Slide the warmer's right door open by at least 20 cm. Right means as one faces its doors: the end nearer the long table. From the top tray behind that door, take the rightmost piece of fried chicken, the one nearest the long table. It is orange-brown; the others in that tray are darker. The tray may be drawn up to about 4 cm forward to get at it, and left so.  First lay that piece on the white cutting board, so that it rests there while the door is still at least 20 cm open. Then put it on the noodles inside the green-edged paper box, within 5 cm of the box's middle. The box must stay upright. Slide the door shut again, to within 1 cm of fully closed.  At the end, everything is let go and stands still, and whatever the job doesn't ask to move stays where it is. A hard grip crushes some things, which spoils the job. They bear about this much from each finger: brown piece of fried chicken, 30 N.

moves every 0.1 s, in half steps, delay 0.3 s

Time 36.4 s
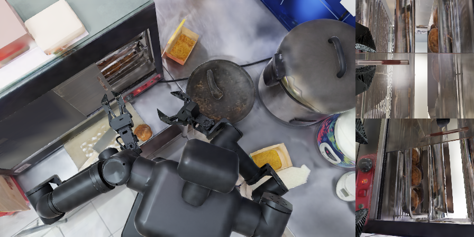C576 R474799346421526555559508580095e584778247 L427769345456508589410500456023e393738236

R461576435498494488500e499492522
R471572437498494488500e499492520
R484572444498494486500e501492518
R491564449498496488500e501492518
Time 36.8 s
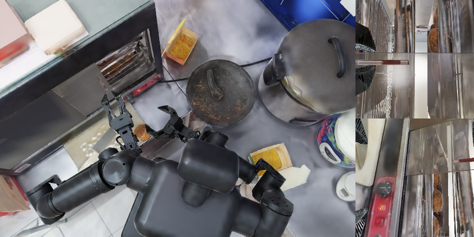C576 R461814332420533550555507583095e584777252 L427769345456508589410500456023e393738236

R498560458499498490500e500494516
R501554464499498490500e500494512
R504544471501498490500e499496510
R505532477501498492500e501496508
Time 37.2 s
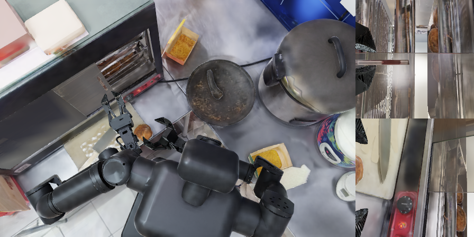C576 R458828321422540548554504584095e584775255 L427769345456508589410500456023e393738236

R506524485e501496506
R503514492e501498504
R502506498e500498502
hold
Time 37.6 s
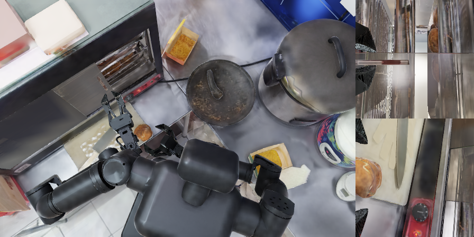C576 R459836315424545547553501585095e584774257 L427769345456508589410500456023e393738236

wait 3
R495510505
R491522509500498498500
R489526508
R487524508
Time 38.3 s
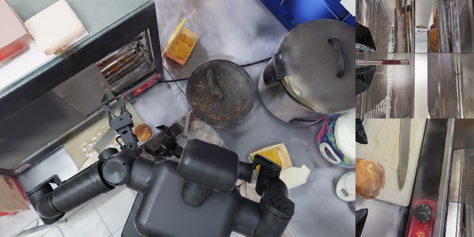C576 R459838315424545547553500585095e583774257 L427769345456508589410500456023e393738236

R487526506
R489526506
R487524506
R483524506
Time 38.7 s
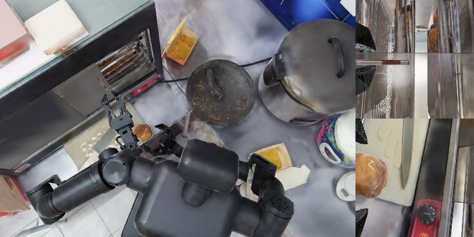C576 R457843317424546547552500585095e579775258 L427769345456508589410500456023e393738236

R484518504
R485516506e474510488
R483518508e468510486
R486514504
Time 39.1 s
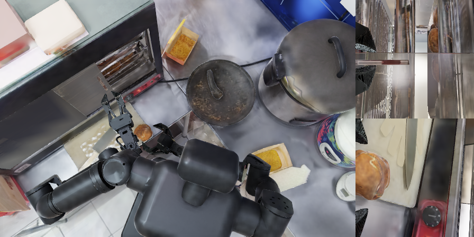C576 R455847319424546546552500585095e574776258 L427769345456508589410500456023e393738236

R492506499498498500492
R498500498500498500492
R500500502500500500484
R500500502500500500484
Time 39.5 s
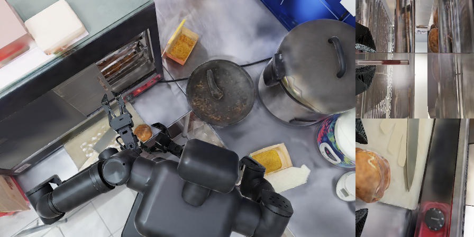C576 R452850320424546546552500586094e570778257 L427769345456508589410500456023e393738236

R500500502500500500484
R500500500500500500484
R502502500500500500484
R502502500500500500484
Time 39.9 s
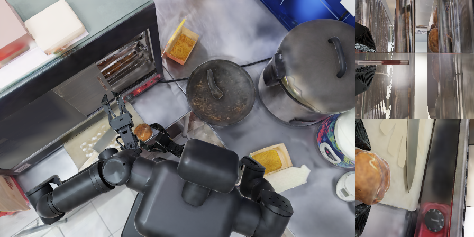C576 R452850320424546546551500586079e569778257 L427769345456508589410500456023e393738236

R500502500500500500492
R500500500500500500492
R502488500500500500492
R504476499
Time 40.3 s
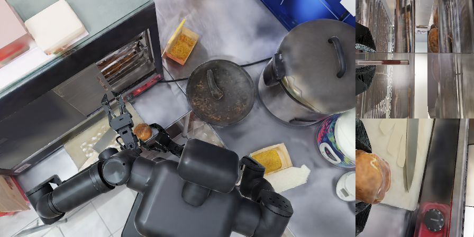C576 R452850320424546546551500586074e570778257 L427769345456508589410500456023e393738236

R505468503
R505466505
R505466505
R505466507
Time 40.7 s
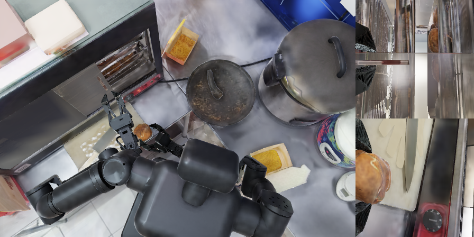C576 R453848319424546545551500586074e571777257 L427769345456508589410500456023e393738236

R505466509e516500496
R507466509e515500494
R507466505
R507468505
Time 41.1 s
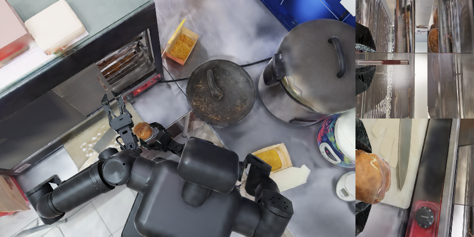C576 R454842320424546545551500586074e575776258 L427769345456508589410500456023e393738236

R507466509
R505474507
R505474507
R507472507
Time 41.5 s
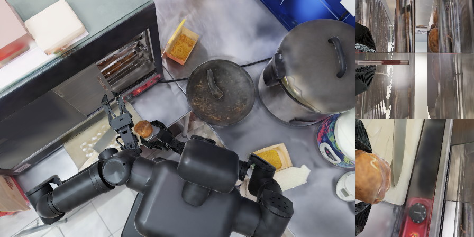C576 R455837321424546545551500586074e578776258 L427769345456508589410500456023e393738236

R508466511
R508466511
R508466511
R507466509
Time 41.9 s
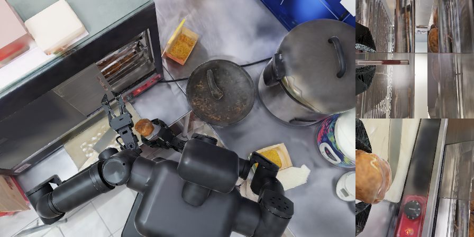C576 R456832322424546545551501586074e581774259 L427769345456508589410500456023e393738236

R507468509
R505480505
R503490504
hold
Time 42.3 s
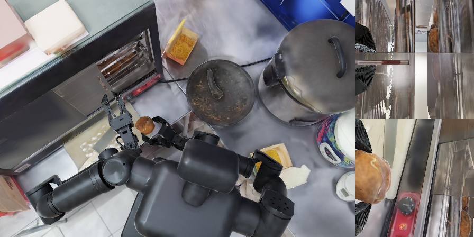C576 R458826323424546545551500586074e583773260 L427769345456508589410500456023e393738236

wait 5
R499494506500502502490e498502498
R501478518499510506490e496508488
R507456533498522514490e492516475
R517436548495534521490e490522461
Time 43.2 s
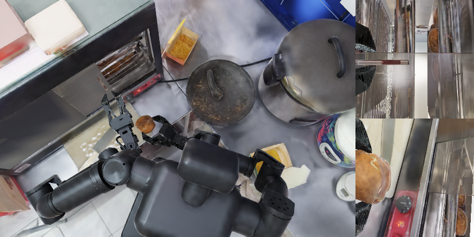C576 R458824324424546546552500586074e584773260 L427769345456508589410500456023e393738236

R539428563491546525490e487528447
R567426575490554528490e485530435
R606438578486562528490e483530424
R648456576484570527490e483528411
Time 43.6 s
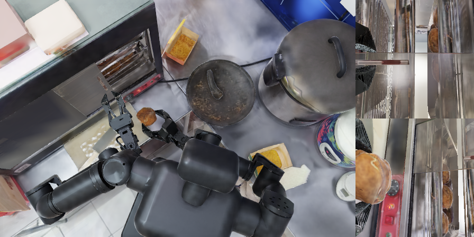C576 R462814333430539560567508574074e583776254 L427769345456508589410500456023e393738236

R688480560479576525490e482524402
R721508534475582522490e481518396
R748534499472584516490e480512390
R763554459469582510490e482504385
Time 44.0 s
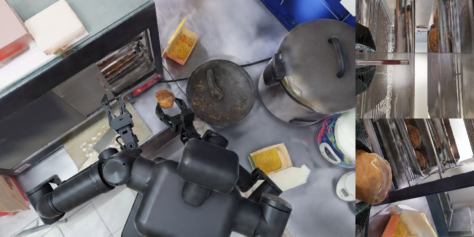C576 R487801350458534584590528534074e580781240 L427769345456508589410500456023e393738236

R769566418467582507490e482494385
R762568378464578501490e482486387
R743564347463574497490e485478391
R716550328465568495490e488472399
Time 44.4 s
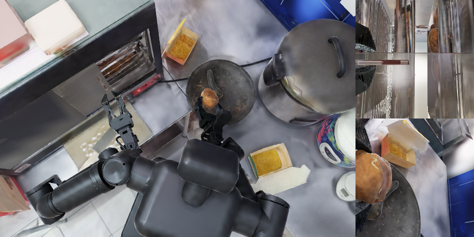C576 R540807349508549587588537470073e576783219 L427769345456508589410500456023e393738236

R685536320467560493490e489466407
R657518324470552488490e490464417
R625506341474542489490e492464428
R592498366479532491490e494468442
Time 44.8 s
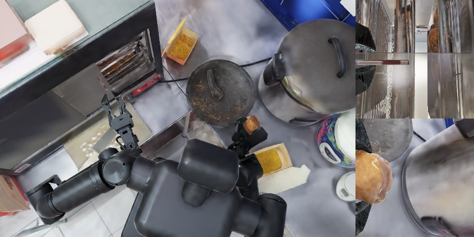C576 R589817319549567556560521423073e574779199 L427769345456508589410500456023e393738236

R564494398485524492490e496476458
R534498441491514495490e497484476
R513500476496504499490e499494490
R501500494
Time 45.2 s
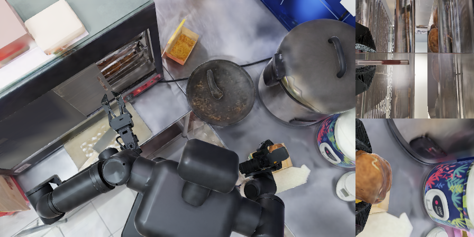C576 R613818289566570528536504407073e572773186 L427769345456508589410500456023e393738236

hold
hold
hold
R498514498498504500490
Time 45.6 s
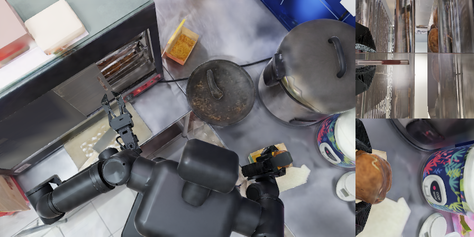C576 R616817284568570523532501405073e572771183 L427769345456508589410500456023e393738236

R496526499498508500490
R492532501500510500490
R492530503500510500490
R492532503500510502490
R494530503500510500490
R492530503500510500490
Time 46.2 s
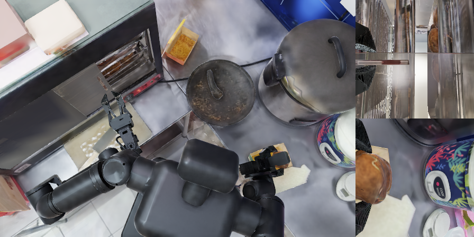C576 R615822283570569519527500404073e569773185 L427769345456508589410500456023e393738236

R490528503500508502490
R492526503500506502490
R496528503500506500490
R496530503
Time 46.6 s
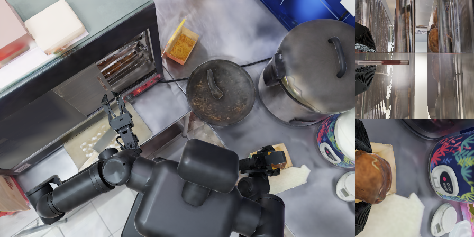C576 R614827284571569514519500402073e564775189 L427769345456508589410500456023e393738236

R494532503500504500490e508506513
R494532503500506500490e512508514
R496530503498504500490
R498518502
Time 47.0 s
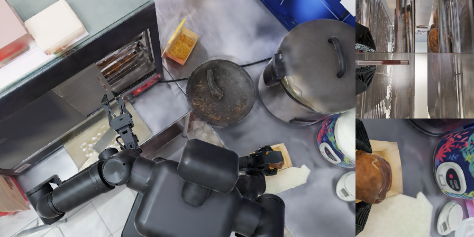C576 R614833284571569511515500401073e562777191 L427769345456508589410500456023e393738236

R498518502
R498524502
R498530500e513502506
R498524500e519502505
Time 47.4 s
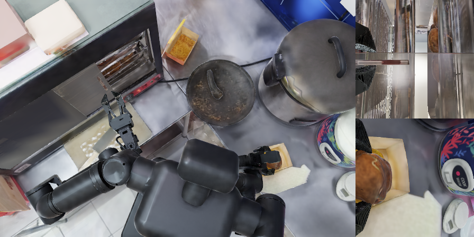C576 R613838284571570509513499401073e563778193 L427769345456508589410500456023e393738236

R500518502
R500510502500500500514
R500504502500500500511
R500502502500500500508
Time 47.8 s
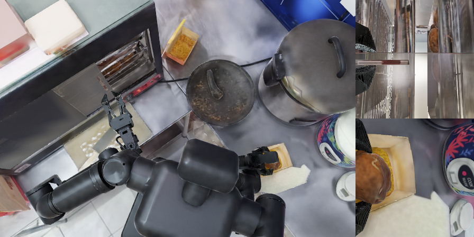C576 R613843284571570509512500401073e565778194 L427769345456508589410500456023e393738236

hold
hold
hold
hold
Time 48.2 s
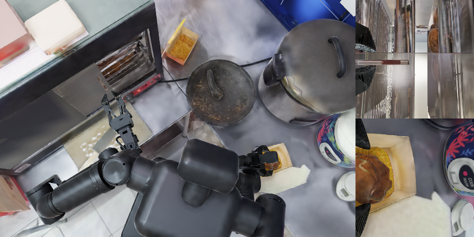C576 R613843284571570509512500401083e565778195 L427769345456508589410500456023e393738236

R496490501
R494478499
R492470499
R494476497
R496476499
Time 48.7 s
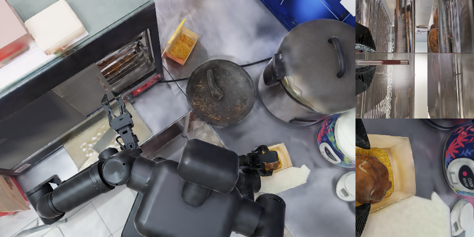C576 R613842284571570509512500401083e565778194 L427769345456508589410500456023e393738236

R495474497500498500500
R498470498
R497472496498496500500
R498472498
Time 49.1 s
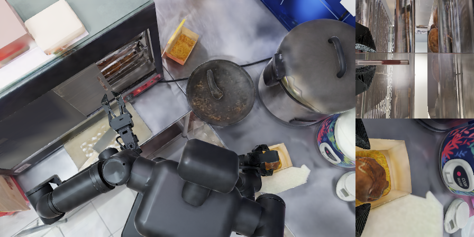C576 R612837284571570509512500401083e565778193 L427769345456508589410500456023e393738236

R502482498
R502482498500498500500
R502474498500496500500
R502468498e492496489
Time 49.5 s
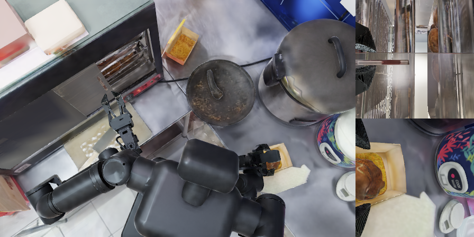C576 R611831284571570510514500401083e567777192 L427769345456508589410500456023e393738236

R502470498500496498500e487496492
R500472498
R500470498500496500500
R500472498
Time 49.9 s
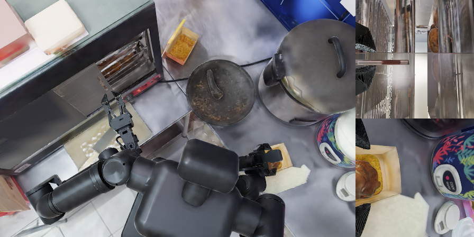C576 R611826284571570512517500401083e567776191 L427769345456508589410500456023e393738236

R504484497
R502494498e490500497
Re488500498
hold
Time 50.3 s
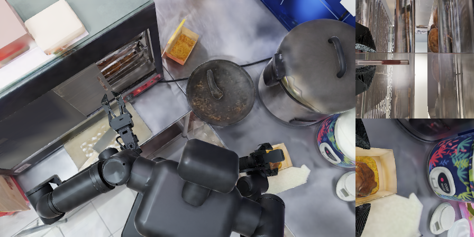C576 R611821284571570514519500402083e567776190 L427769345456508589410500456023e393738236

hold
hold
hold
L485500520
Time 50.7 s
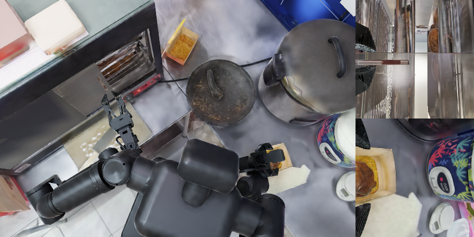C576 R611821284571570513519500402083e566776189 L427769345456508589410500456023e393738236

L472500542
L471494538
L480492527
L490496514500500500478
L497498505500500500478
L500498502500500500486
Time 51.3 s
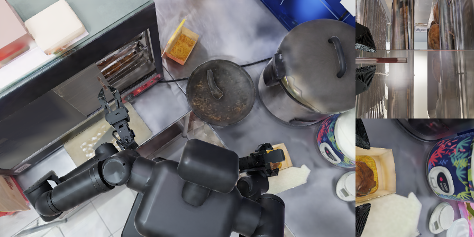C576 R611821284571569513519500402083e566775189 L423770351456509589410500456023e392738238

L502498502500500500491
L502498502500500500491
L502500502502500500491
L514500510
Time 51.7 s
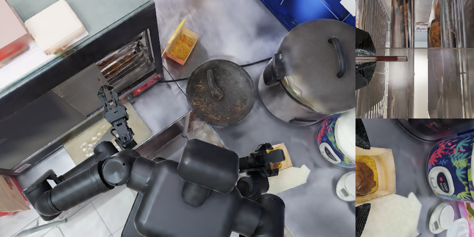C576 R611821284571569513519500402083e566775189 L422769352456509589410500456011e391738239

L525500517
L543498530
L556498541
L563498546
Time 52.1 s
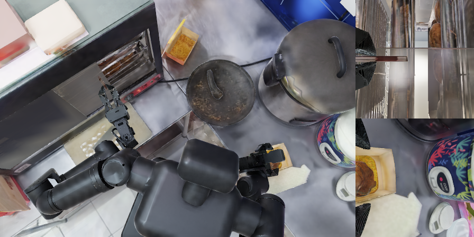C576 R611821284571569513519500402083e566775189 L423769353455508589411500455011e392740241

L563498546
L563498548
L563498546
L563498546
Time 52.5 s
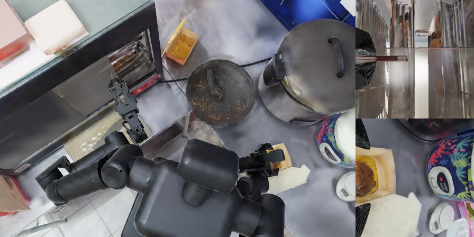C576 R611821284571569513519500402083e566775189 L433769360455508589411500455011e395751251

L563498546e566570539
L561498546e571566532
L561498546
L563498546
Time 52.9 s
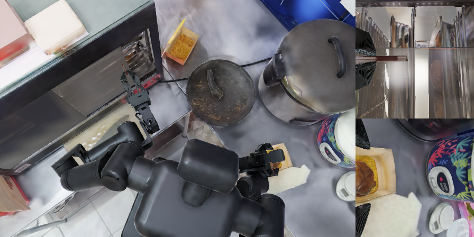C576 R611821284571569513519500402083e566775189 L445769369455508589411499455011e403764262

L561498544
L561498544
L561498546e576534536
L538498529e555524515
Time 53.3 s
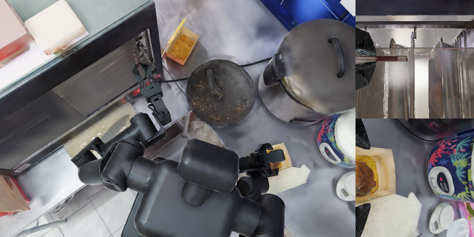C576 R611821284571569513519500402083e566775189 L457770378456508589410500455011e416774270

L523498517
L516498514
L514498510500500500514
L505498503500500500511
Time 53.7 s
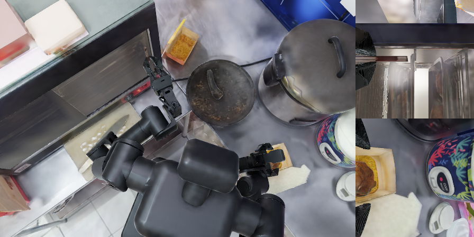C576 R611821284571569513519500402083e566775189 L466770385456509589410500456011e428780276

L502498502500500500508
L504498501
L506498501
L506500503
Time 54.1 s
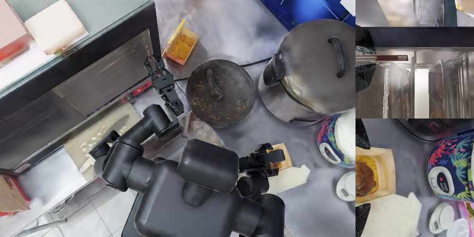C576 R611821284571569513519500402083e566775189 L467769386455508589411500455018e430780277

L505500503
L514498488
L523498475
L517500477e517510477
L511504480e519510475
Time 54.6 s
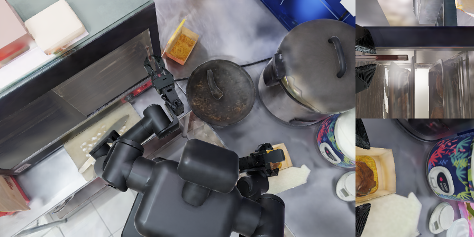C576 R611821284571569513519500402083e566775189 L468769386455508589411500455018e430781277

L509504479
L513504478
L512502482
L510502484
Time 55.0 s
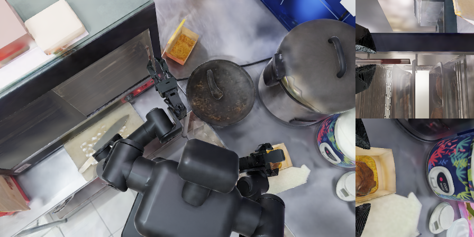C576 R611821284571569513519500402083e566775189 L471769382456508589410500456020e433782274

L506502485
L506502487e510504484
L506502487e510504486
L506504487
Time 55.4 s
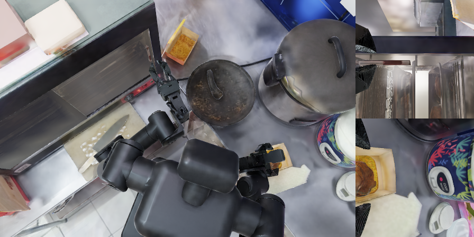C576 R611821284571569513519500402083e566775189 L473769379456508589410500456020e434782273

L503502492
L501502496
hold
hold
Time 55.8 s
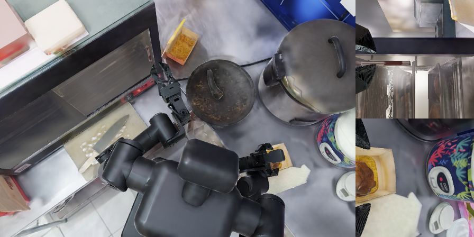C576 R611821284571569513519500402083e566775189 L475769377456508589410500456020e435783271

hold
hold
hold
hold
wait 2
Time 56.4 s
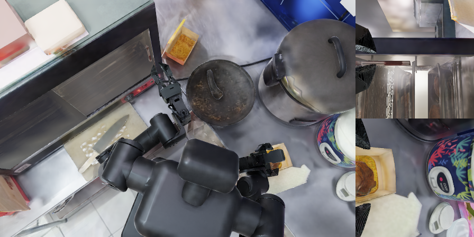C576 R611821284571569513519500402083e566775189 L475769376456508589410500456020e435783271

hold
hold
hold
hold
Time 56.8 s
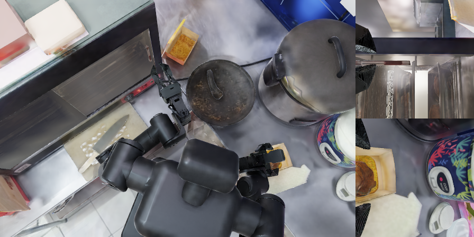C576 R611821284571569513519500402083e566775189 L475769376456509589410500456020e435783271

hold
hold
hold
hold
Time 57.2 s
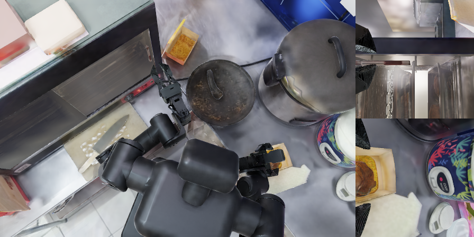C576 R611821284571569513519500402083e566775189 L475769376456509589410500456020e435783271

done
